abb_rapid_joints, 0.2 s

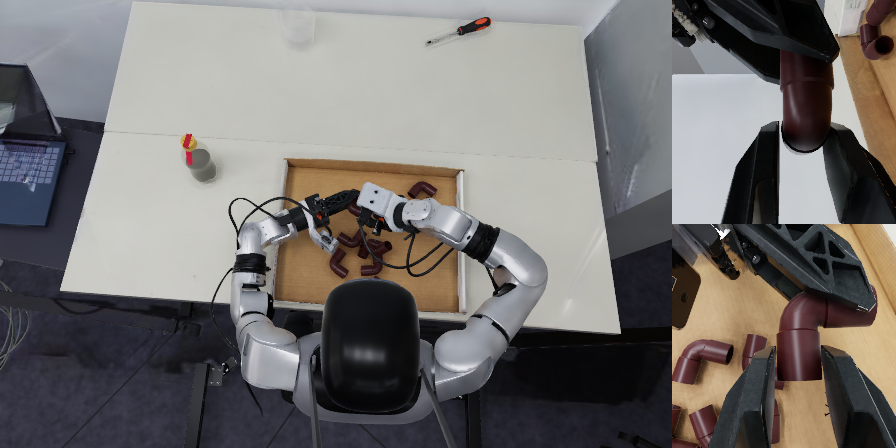R joints -72 -52 58 -14 69 51 13, 299 0 114, 25 64 -72, 95 -32 5, 22. L joints -31 24 1 22 80 -66 10, 332 22 118, 44 -90 1, 8 3 -100, 22. Camera -24 53 1003, 32 0 -95, 5 -100 2
T_ROB_R: MoveAbsJ [-71.9,-52.5,57.6,-13.6,69.2,50.9,13.1], vmax, fine, tool0;
T_ROB_R: g_MoveTo 22.3;
T_ROB_L: MoveAbsJ [-31.4,23.8,1.4,22.1,79.8,-66.2,10.5], vmax, fine, tool0;
T_ROB_L: g_MoveTo 21.5;

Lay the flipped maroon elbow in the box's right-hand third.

T_ROB_R: MoveAbsJ [-72.1,-52.1,57.7,-13.2,69.1,51.0,13.1], vmax, fine, tool0;
T_ROB_R: g_MoveTo 10.5;
T_ROB_L: MoveAbsJ [-31.2,23.7,1.4,21.9,79.8,-66.1,10.5], vmax, fine, tool0;
T_ROB_L: g_MoveTo 12.9;
